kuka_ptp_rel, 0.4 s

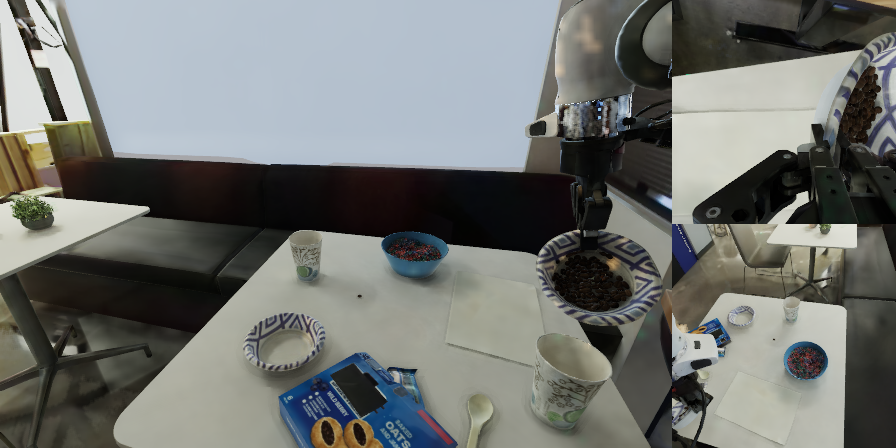R joints -7 -21 -11 -166 -9 134 -21, 271 -91 229, -20 1 -98, -18 98 4, 9. Camera 328 522 471, 54 -74 -40, -82 -57 -2

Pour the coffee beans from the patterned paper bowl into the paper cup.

PTP_REL {A1 0.47, A2 -0.41, A3 3.05, A4 -0.75, A5 -0.33, A6 0.47, A7 3.65}
GRIP(8.1)
